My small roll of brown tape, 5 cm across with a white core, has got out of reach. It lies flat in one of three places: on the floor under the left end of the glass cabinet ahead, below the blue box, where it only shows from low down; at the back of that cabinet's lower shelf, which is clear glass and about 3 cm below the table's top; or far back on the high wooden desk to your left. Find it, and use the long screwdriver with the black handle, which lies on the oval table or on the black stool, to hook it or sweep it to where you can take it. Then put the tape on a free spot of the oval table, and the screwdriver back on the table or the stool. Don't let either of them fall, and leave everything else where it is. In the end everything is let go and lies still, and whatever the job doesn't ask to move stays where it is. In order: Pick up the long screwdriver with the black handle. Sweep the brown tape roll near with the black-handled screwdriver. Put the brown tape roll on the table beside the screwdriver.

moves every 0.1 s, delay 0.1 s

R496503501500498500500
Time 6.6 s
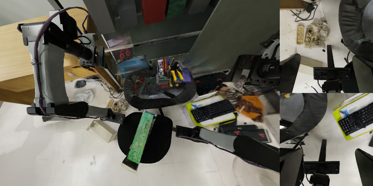C569 R603592292511588547597501476087 L430594331512589543597498477087

R493506502500496500500
R482513504500489500467
R474516507502484499466
R467518509504479499480
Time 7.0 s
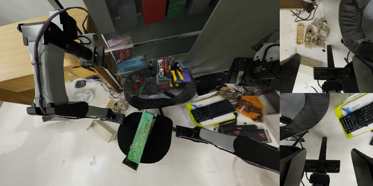C569 R601597292507590543598502480064 L430594331512589543597498477087

R464516510507477499500
R472509510508481499500
R472509512508480499500
R470511513508479499500
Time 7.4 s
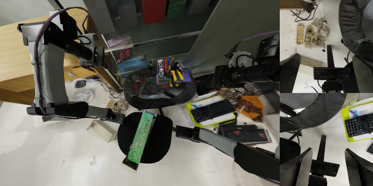C569 R591605293498591542600502500053 L430594331512589543597498477087

R472510511507481500500
R470511511507480500500
R469512512507479500500
R472510510507481500500
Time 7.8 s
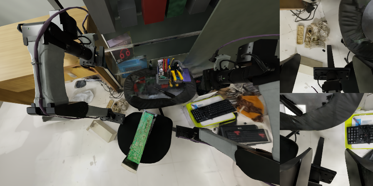C569 R582612296490590542598502519053 L430594331512589543597498477087

R470511510506480501500
R469512512507479501500
R468512511506480501500
R466516511506478502500
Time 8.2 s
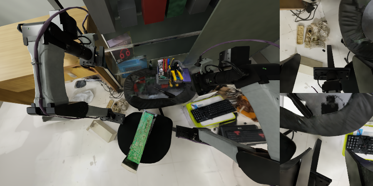C569 R573619298482590540593502537053 L430594331512589543597498477087

R465518513505477502500
R470516512504480502500
R469518513504479502500
R467521513504478502500
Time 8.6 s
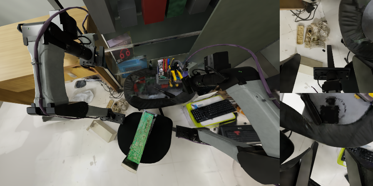C569 R564625300474589537584502555053 L430594331512589543597498477087

R470519510503480502500
R468520510502479502500
R469518511503480502500
R469518510503480502500
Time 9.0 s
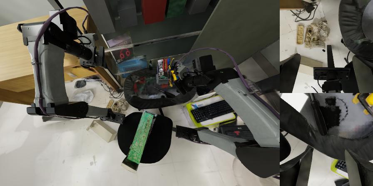C569 R556632302468589532572501569053 L430594331512589543597498477087

R478513507502486502500
R481510506502488502500
R482508505502489502500
R481510504501488502500
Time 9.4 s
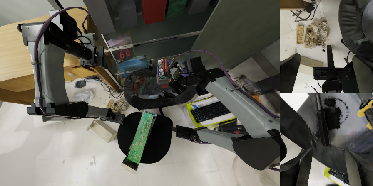C569 R550637305463589528562500579053 L430594331512589543597498477087

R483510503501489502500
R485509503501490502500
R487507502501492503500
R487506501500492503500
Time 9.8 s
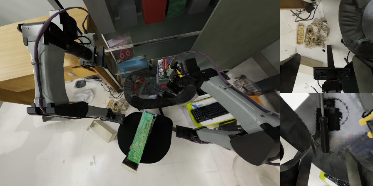C569 R546639306461589526555500583053 L430594331512589543597498477087

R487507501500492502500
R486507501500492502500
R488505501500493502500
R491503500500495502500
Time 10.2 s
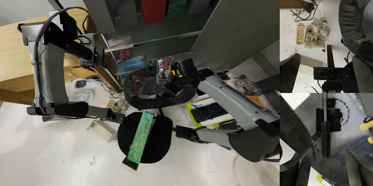C569 R544641306460589524551500586053 L430594331512589543597498477087

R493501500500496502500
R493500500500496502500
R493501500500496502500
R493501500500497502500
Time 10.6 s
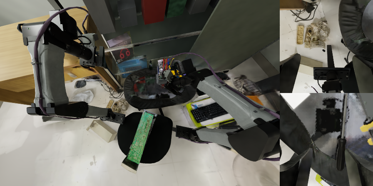C569 R544642306460589523550500586053 L430594331512589543597498477087

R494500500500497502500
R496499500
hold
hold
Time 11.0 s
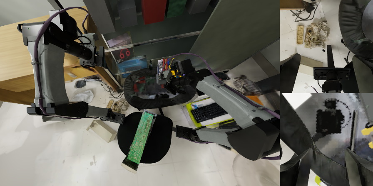C569 R543642306458588522548501588053 L430594331512589543597498477087

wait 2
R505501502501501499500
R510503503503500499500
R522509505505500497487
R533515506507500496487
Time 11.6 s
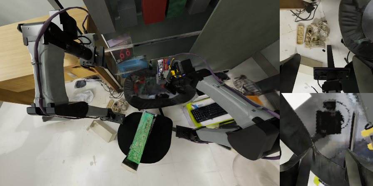C569 R543643306457588523547500589049 L430594331512589543597498477087

R541517507508501496492
R540514509509501496500
R533507510510500497500
R523500509509499498500
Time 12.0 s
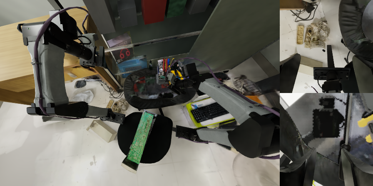C569 R554651307461589525548497588041 L430594331512589543597498477087

R519499508508499499500
R517500506506499499500
R517502503504500500500
R515502502503500500500
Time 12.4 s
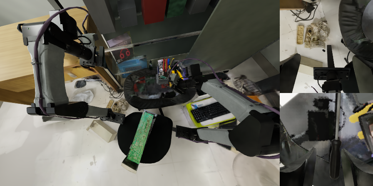C569 R559652310462588529547492588041 L430594331512589543597498477087

R513503500
R511504499
R511505498
R512506498
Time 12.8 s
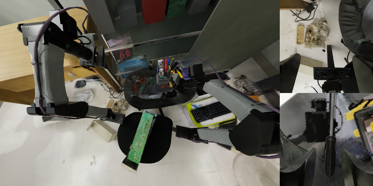C569 R562653311461587531546490588041 L430594331512589543597498477087

R512507498
R509507497
R507507496
R505506496
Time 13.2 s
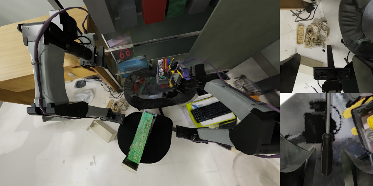C569 R563653312461586532546488588041 L430594331512589543597498477087

R505505496
R505505496
R505505496
R504504496
R503503497
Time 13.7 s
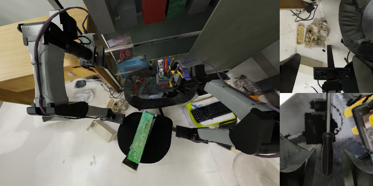C569 R564655311461587531546489588041 L430594331512589543597498477087

R501501498
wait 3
R500503501
R500506501
R499511502
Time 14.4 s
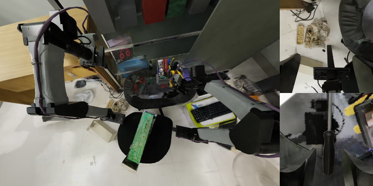C569 R565655310461587531547490588041 L430594331512589543597498477087

R499513503
R499513504
R499507505
R499506505
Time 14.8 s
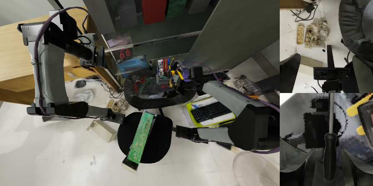C569 R565659310461587530547491588041 L430594331512589543597498477087

R499506504
R499509503
R499508502
R499506503
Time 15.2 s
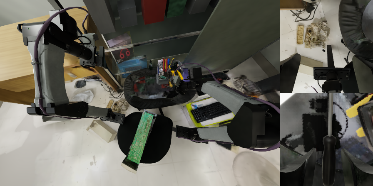C569 R565661311461587530547490588041 L430594331512589543597498477087

R499505503
R499504502
R500504500
R500505499499501499460
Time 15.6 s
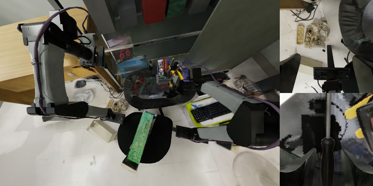C569 R564662312461587532547489588041 L430594331512589543597498477087

R500505499499501499460
R500504499499501499477
R500504499499501499477
R500504499499501499477
R501503499
R501503499
R502503499
R502503499
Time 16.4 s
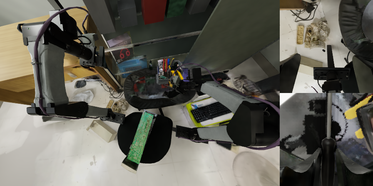C569 R564662312461586532547489588024 L430594331512589543597498477087

R502503499
R502503499
R502503499
R502503499
R502503499
R502503499
R502503499
R502503499
R502503499
R501499498
R500495496
R499484494498502499490
R498474491498503500490
R494463487496506501490
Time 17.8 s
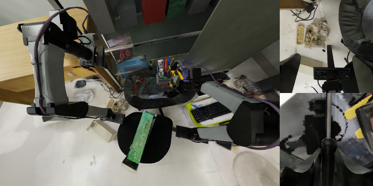C569 R564662312461587532548489587024 L430594331512589543597498477087

R490451484495509502490
R484444485495514503490
R481444486495519505490
R480450483493522505490 L504500498502501500500
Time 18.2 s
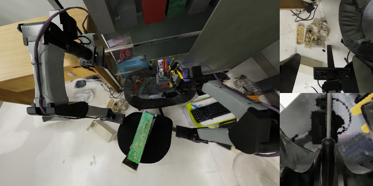C569 R561655308463588529555495583024 L430594331512589543597498477087

R481456481491524506490 L508501496503502500500
R481456481490526506490 L517501491507505499482
R481454481491527507490 L526497487511508498482
R481453482492527507490 L534494483516510498489
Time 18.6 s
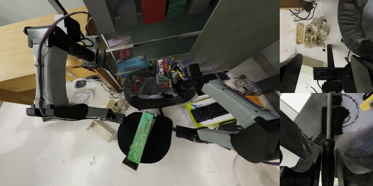C569 R555648304466590527571506570024 L433596329513589543596499474075

R481453481492526506490 L538493484519510497500
R486459484494521505490 L530493490517507497500
R487461485495520505490 L529494493517506497500
R488461484495520505490 L532495495518507497500
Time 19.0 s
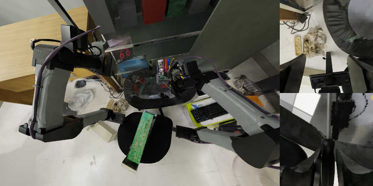C569 R549642300468591526584515552024 L444596321521582552592501461069

R489462486497517505490 L529496495515506497500
R486461488496519505490 L529492494517506496500
R484462488495521506490 L531491494519506495500
R487466490496517505490 L524493496515504496500
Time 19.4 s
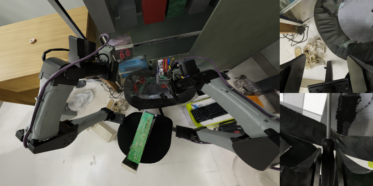C569 R544637298470592525592522533024 L456598316530574560586507449069

R487470493495518505490 L526492495516504495500
R486474495494520505490 L529491496517504494500
R488476496495517504490 L528494494515504495500
R486480497494517505490 L529493492516505493500
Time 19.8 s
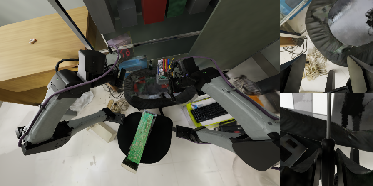C569 R540633297470592525595527518024 L464599311537568564580511442069

R486482497492519505490 L530494492518504492500
R488482498494516504490 L525494493516503492500
R485480499493518504490 L527493492516504491500
R484480499493520505490 L529492493518504489500
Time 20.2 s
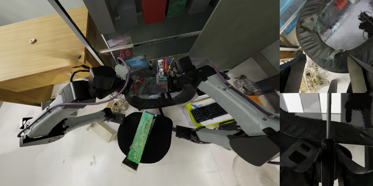C569 R536633298470593523595530501024 L474601305546559567574517435069

R486480498494517504490 L525493493515503490500
R486481498493518505490 L528493491515504490500
R484480499492520505490 L530491491517505489500
R486480499494517504490 L525492492514504490500
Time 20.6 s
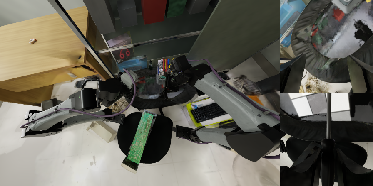C569 R531632299471593521593533482024 L482604300554548569568523431069

R486481498494517505490 L527491490515505490500
R486480497493518505490 L530488490517506488500
R488480498494516504490 L527490490515506490500
R485480499493517505490 L529491488515507490500
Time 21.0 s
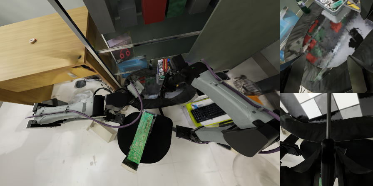C569 R526631300471594520586535463024 L492609293564537567561530426069

R483480499492520505490 L533489487516507489500
R487481498493516504490 L528491489514506491500
R484480498492518505490 L526493494512505491500
R483480498491521506490 L524492499511504491500
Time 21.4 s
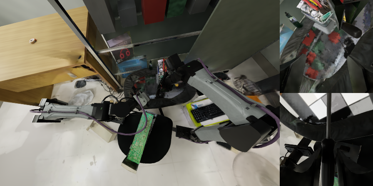C569 R521630302470594518579535449024 L499610289571527565556535425069

R482479498491522506490 L523495504508503492500
R482480497491521506490 L522498508506503493500
R487480497493516504490 L519499512504502493500
R492481496495512503490 L516500513503502494500
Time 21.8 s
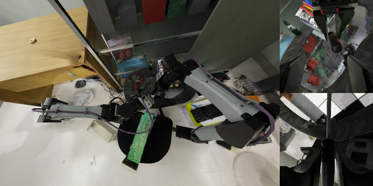C569 R516629303470594516564533431024 L505613291573520566556538426069

R495481496497508503490 L514498511502503495500
R497482494498505502490 L512495506502504495500
R498482494499503502490 L510496504502503495500
R498482494 L509498504502503496500
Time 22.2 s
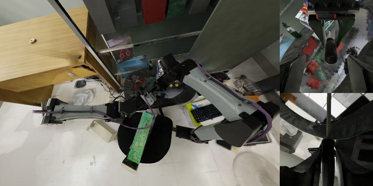C569 R515629303470594516559532426024 L508614294573518566557537427069

R499483494 L509500506502503497500
R499483494 L508500506501502498500
R499485494 L508499505501502497500
R500488495 L509499504501502497500
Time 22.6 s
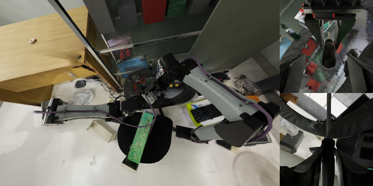C569 R514627303470594516558531425024 L509616295573518566556538426069

R500491496 L507497504502502497500
R500492497 L505496503502502497500
R500492498 L504495501502502497500
R499493499 L504495501501502498500
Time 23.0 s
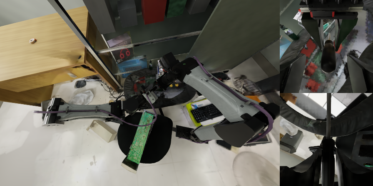C569 R514626302470594515559530425024 L510617296574517565557537426069

R499494500 L503496501501502498500
R499496500 L503496501
R499498500 L503496501
L502497500
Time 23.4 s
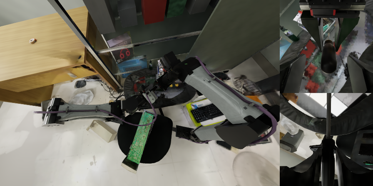C569 R514625302469594516558532425024 L511616296574517565556537426069

hold
hold
hold
hold
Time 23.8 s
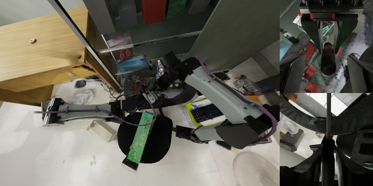C569 R514625302469594516558532425024 L511615296575515564556537426069

hold
L500502499
L501502498
L501502498500500500460
L501501499500500500460
L500500498500500500460
L500499498500500500469
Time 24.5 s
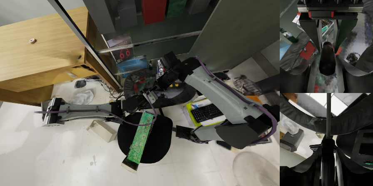C569 R514625302469594516558532425024 L512616296576516563555537425024

L500498499500500500476
L499499500500499500477
L499499500500499500477
L499498500500499500477
hold
L499499501
L499499501
L499499501
L499499501
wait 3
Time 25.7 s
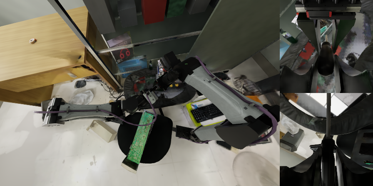C569 R514625302469594516558532425024 L512616296576516564555537425024

L499499501
L499499501
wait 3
R500501500500500500529 L499499501
R500501500500500500529
R500501500500500499525
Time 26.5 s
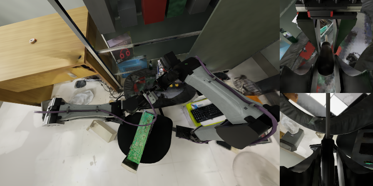C569 R514624302469594516558532426050 L510617297573517566557538427024

R500502500 L504496498500502498490
R501503500 L505495497500503497490
R500503501 L505495497500503497490
R500503501 L505495497500503497490
R503499502 L504495496500503497490
R506496503 L503494495500503497490
R512490504 L498491495500501497490
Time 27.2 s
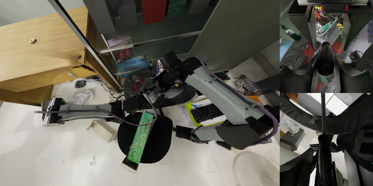C569 R514623302468593517558533426051 L510617297573517566557538427024

R518485504 L493488494
R529483504500499495500 L482479495500496497490
R536482502501497491500 L472475498500492499490
R538488498503495487500 L464473504499488501490
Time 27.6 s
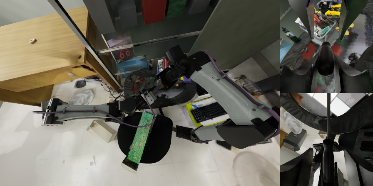C569 R519616305469593519558534426051 L508611295574513566558536427024

R540494495504494484500 L460474509499485502490
R539499494504495482500 L460481511498485504490
R539497495506495482500 L460485512497486505490
R538495497507495482500 L460487514496487506490
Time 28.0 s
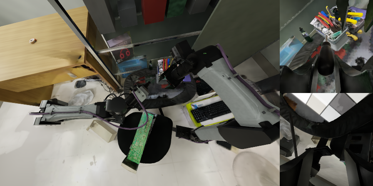C569 R528615304480596521565529430051 L498599297567511574568533434024

R539494498508496482500 L458485516496488505490
R531496499506497486500 L467492513496490505490
R532497500506497485500 L467493514495490504490
R533498500506497484500 L467492515494490504490
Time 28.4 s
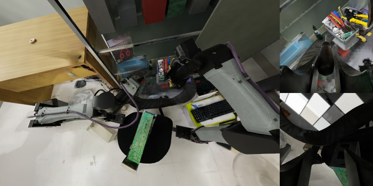C569 R535613303490596528570527434051 L490591301561512578573530439024

R537498499506496482500 L462487518493489503490
R534499499505497484500 L467488513494492502490
R536500498505497483500 L469489511494494502490
R537502498505497482500 L470491510493495502490
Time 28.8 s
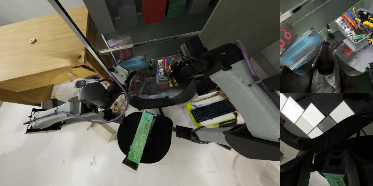C569 R542610304499594535575523438051 L480582307552513585581525447024

R539503497505497481500 L467488513492494502490
R534502499504497483500 L473491508492496502490
R532502500504498484500 L474492507492496502490
R530502501504498485500 L475494508492496502490
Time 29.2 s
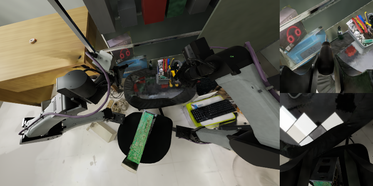C569 R549609302509592539580517442051 L470573312545515588586520453024

R531503501504498485500 L470490511492494501490
R526501502504498487500 L477494509492496502490
R522500504505499489500 L480496508492496502490
R519501506505499490500 L479498509491495502490
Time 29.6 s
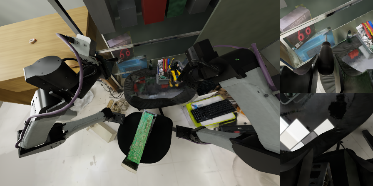C569 R555609300517590541582510444051 L460565316537515592591516461024

R518502507504499491500 L473495512492492501490
R515501508504500492500 L478497509493494501490
R513501508504500493500 L477497507493494500490
R510502507503500495500 L475497508493492500490
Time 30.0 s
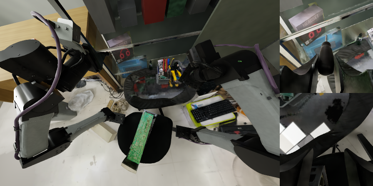C569 R557609300520588542583508445051 L451560320527517595595514470024

R509502507503500495500 L469493510493489499490
R508502507503501496500 L477497508494492499490
R508502507503501496500 L475498505494492498490
R507502506502501497500 L472498504494492498490
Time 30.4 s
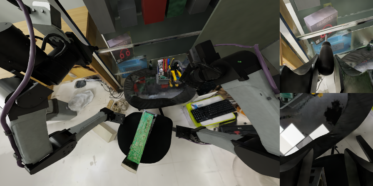C569 R558609301521588543584507445051 L440554323515518597598511483024

R505500504502501498500 L466493505494489497490
R503500502 L479498503495494498490
L480500501495494497490
L475502500494492497490
